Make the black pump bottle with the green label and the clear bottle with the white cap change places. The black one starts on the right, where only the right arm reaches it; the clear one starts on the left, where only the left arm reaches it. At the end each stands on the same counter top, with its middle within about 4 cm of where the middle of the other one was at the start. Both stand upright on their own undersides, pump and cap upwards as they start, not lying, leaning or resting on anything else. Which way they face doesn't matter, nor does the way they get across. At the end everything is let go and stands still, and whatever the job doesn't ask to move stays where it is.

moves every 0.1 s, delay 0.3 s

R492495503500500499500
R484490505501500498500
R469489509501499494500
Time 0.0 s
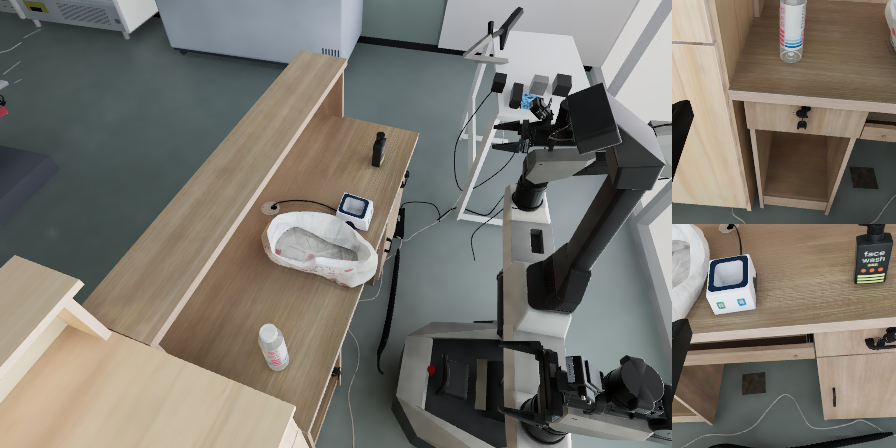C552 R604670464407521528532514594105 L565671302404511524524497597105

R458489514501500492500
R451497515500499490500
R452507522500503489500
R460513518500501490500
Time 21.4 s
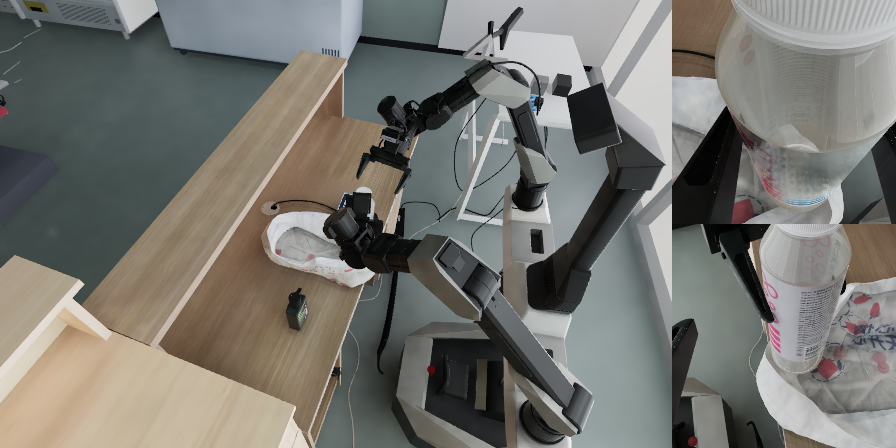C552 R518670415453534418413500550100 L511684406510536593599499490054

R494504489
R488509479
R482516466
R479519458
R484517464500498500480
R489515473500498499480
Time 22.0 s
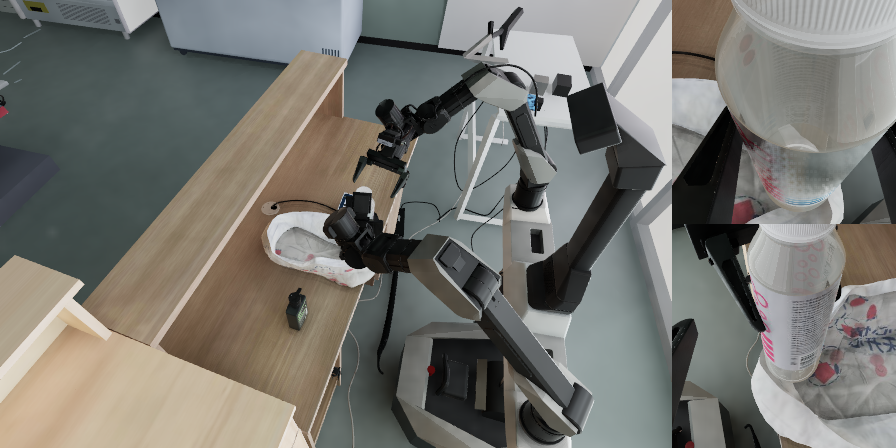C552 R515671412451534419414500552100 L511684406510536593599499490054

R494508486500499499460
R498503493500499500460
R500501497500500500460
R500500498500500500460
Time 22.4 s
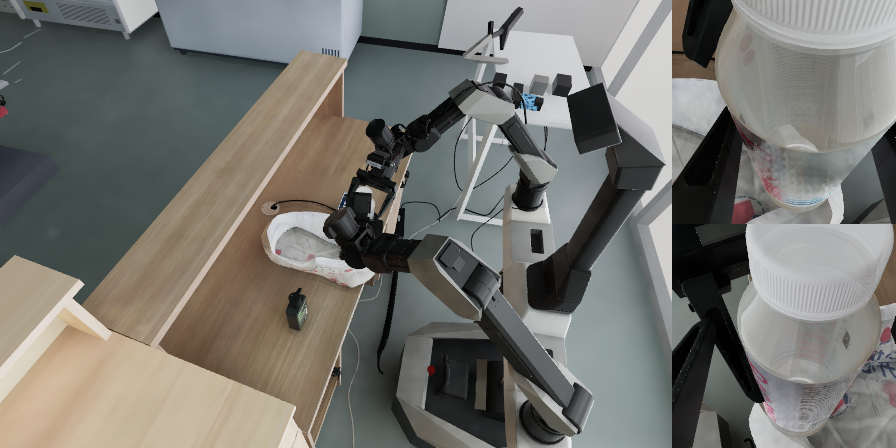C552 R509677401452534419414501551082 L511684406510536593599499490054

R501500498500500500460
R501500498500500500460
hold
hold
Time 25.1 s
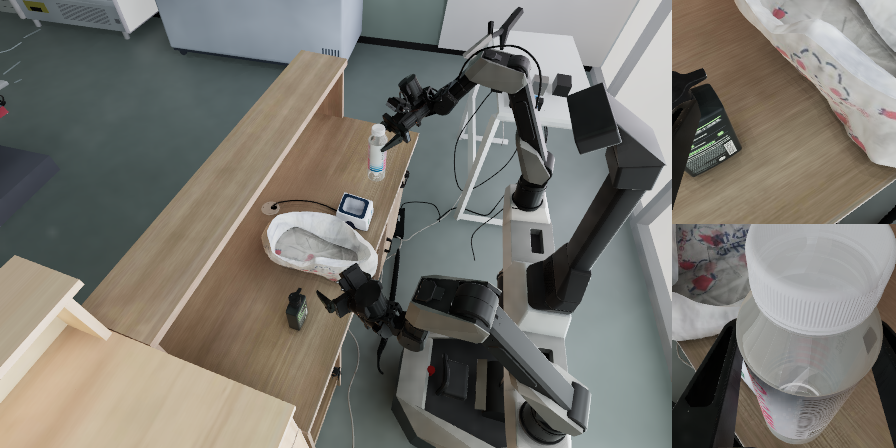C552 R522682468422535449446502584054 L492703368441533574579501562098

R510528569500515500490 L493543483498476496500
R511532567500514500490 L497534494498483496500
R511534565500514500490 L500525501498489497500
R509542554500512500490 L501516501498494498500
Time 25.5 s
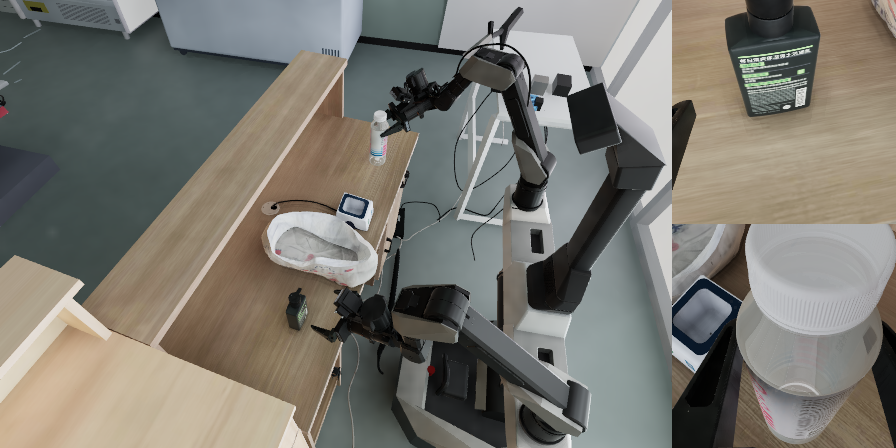C552 R525688495412535467465501594054 L485719355417535544547500588103

R507550543501509500490 L503512500498499498500
R506546525500505499490 L504511498498500497500
R505539513499503499490 L504510497498499497500
R502523507 L504510498498499497500
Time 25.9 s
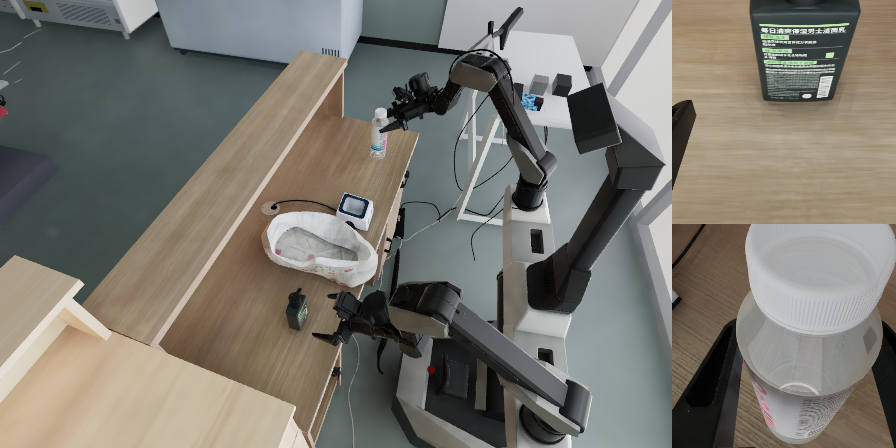C552 R528701515408534480479500598054 L484724355412535532534499594103

R501514505 L503509498
R502509505 L503508498
R503508504 L502506499
R503506504 L501503499
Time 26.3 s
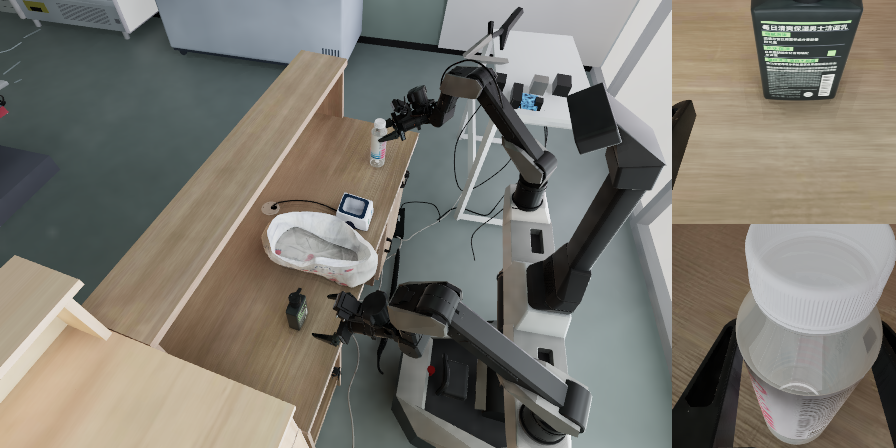C552 R529713519408534482481500598054 L484724355412535531533499594103

R503506504 L501502499
R503505504
R503506504
R503505503
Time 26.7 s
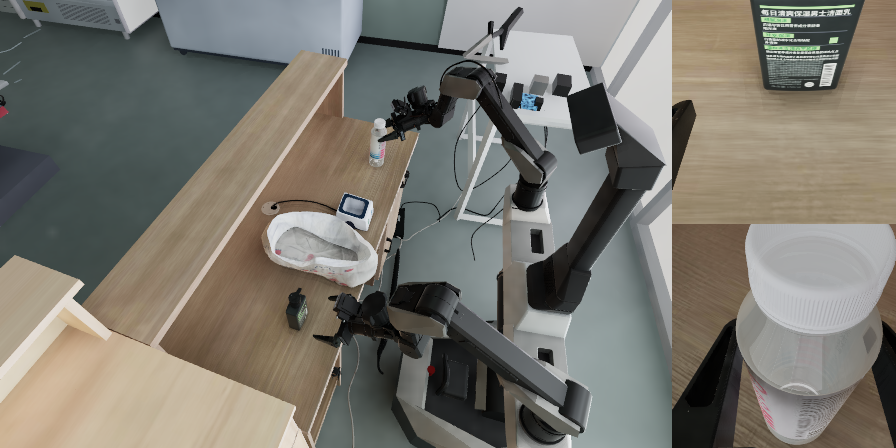C552 R528713519407533482481500598054 L484726354412537531533500594103

R503505503
R503505503
R503504503
R502504502
R502504502
R502503501
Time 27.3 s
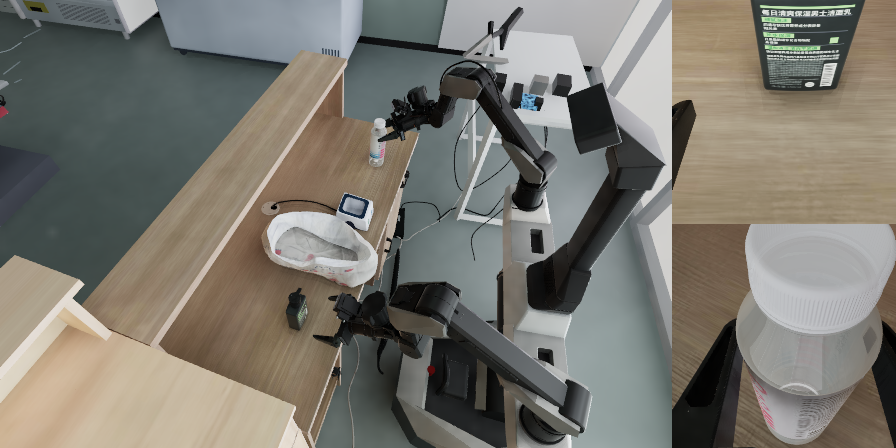C552 R528713519407533482481499598054 L484726354412537531533500594103

R501503500
R501502500
R501502500
hold
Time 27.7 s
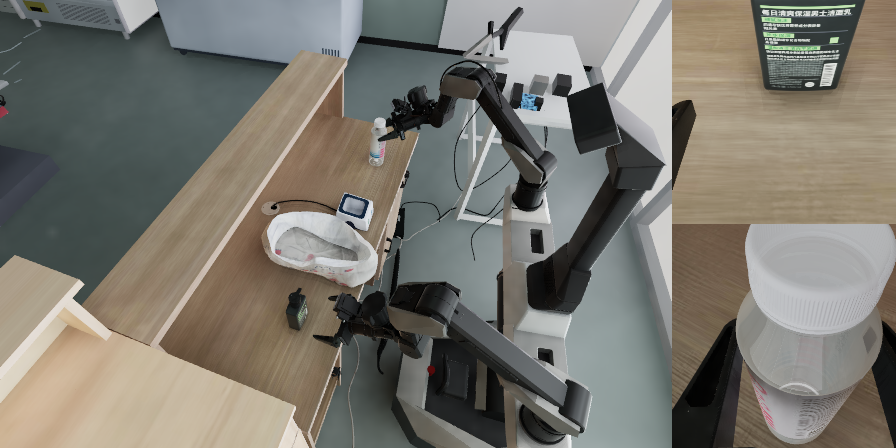C552 R528713520407533483482499598054 L484726354412537531533500594103

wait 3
R501501500500500499537 L492504504
R501501500500500499537 L484508507
R500499499499500501530 L472513511
R497490497501498503511 L464516514500501501500
R510486499502498502500 L466514512
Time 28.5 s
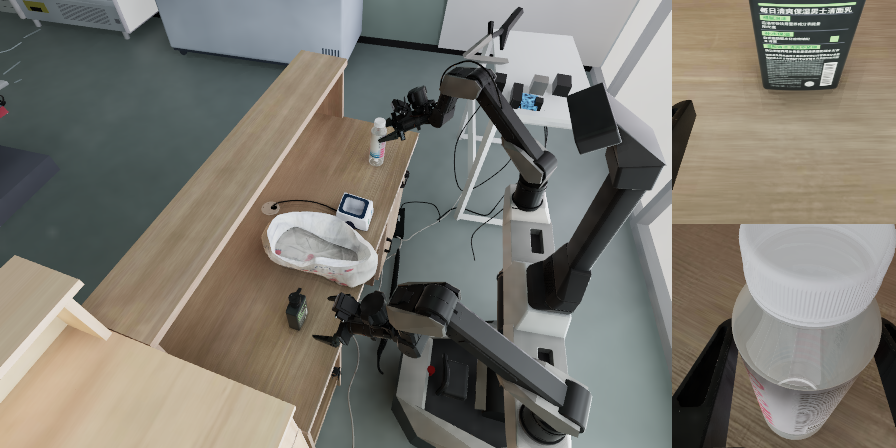C552 R529714521407534484483500599059 L484727355413538531533500594103

R523483502 L471512509
R541470509 L479507507501500501481
R551460512 L484505505501500501481
R543458513 L492502502500500500460
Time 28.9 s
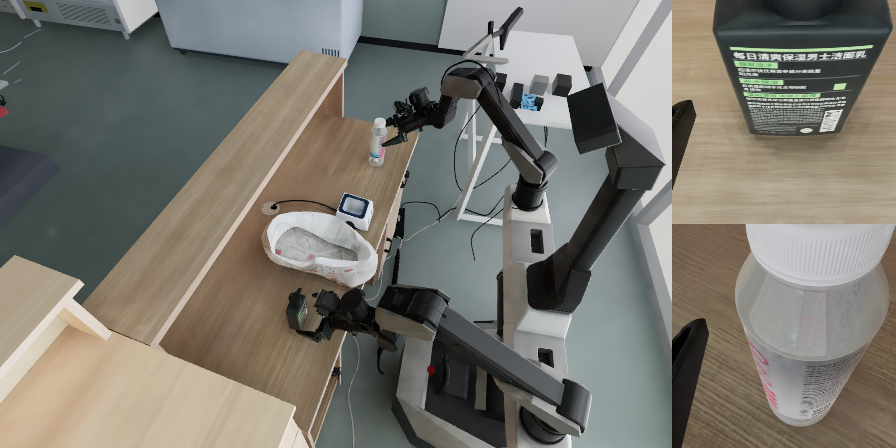C552 R532715520408535483482501598090 L472733361413538532534500594103

R529462511502502502500 L496500500500500500460
R514476505 L498499499500500501460
R504487501 L498498499500500501460
R500494499 L499499499500500500460
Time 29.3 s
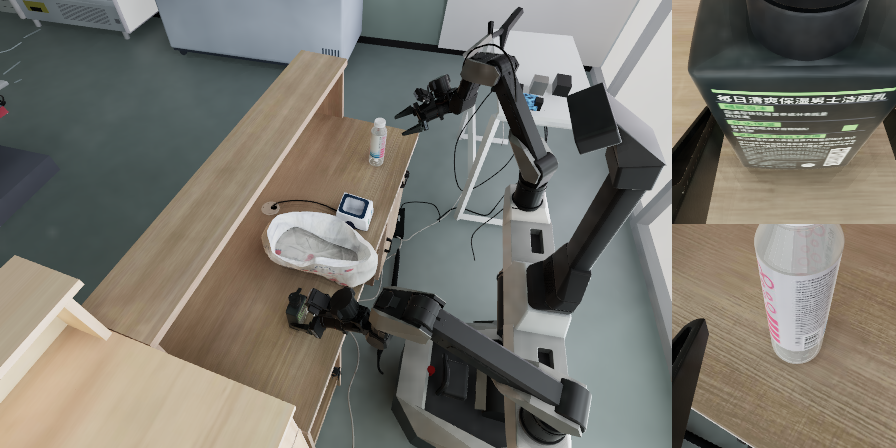C552 R549705524408535484483502599090 L467735363413537532534499594067

R499497499 L499500499500500500460
R499498498 L499499499
R499498499
R499498499 L499489498
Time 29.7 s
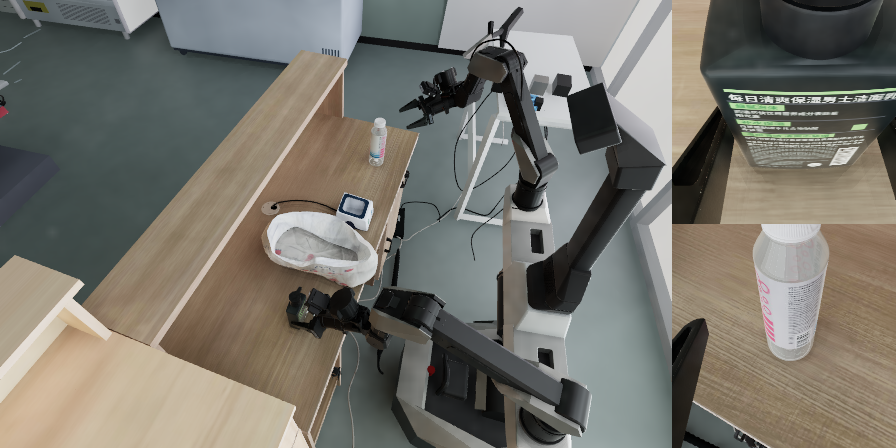C552 R551700525407535485484500599090 L467735363413538532534499594062

L498479496
L491474484500503501490
L485474474501505503490
L476480456501505503490
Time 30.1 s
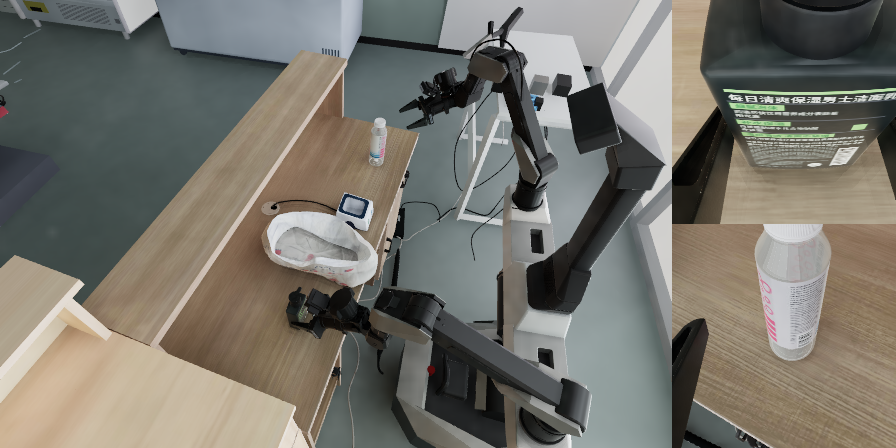C552 R551700525407534484484501599090 L467735362414539532534500594062

L474487447501507502490
L474494447501506502490
L475496451501505503490
L483504470501503503490
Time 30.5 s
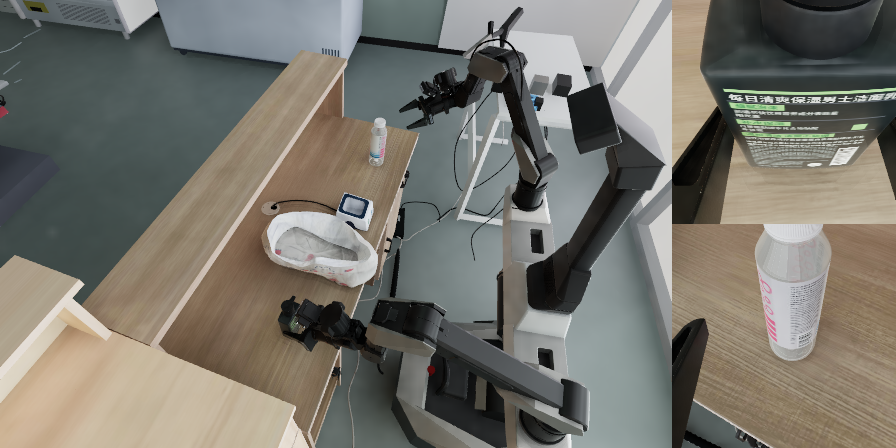C552 R551700525407534484484501599090 L463731351418540540544499590062

L491511486
L497511500
L498507503
L498501502
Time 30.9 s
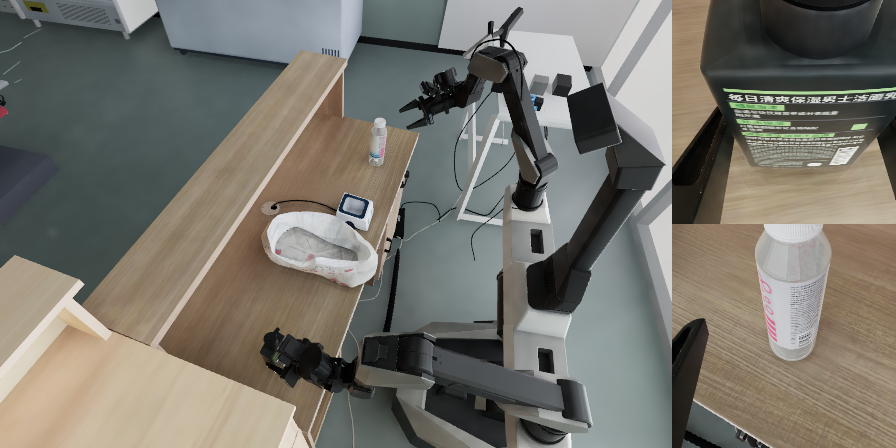C552 R551700525407534484484501599090 L455733334420539545548499588062

L499500502
L500499502
L500499502
L501499502
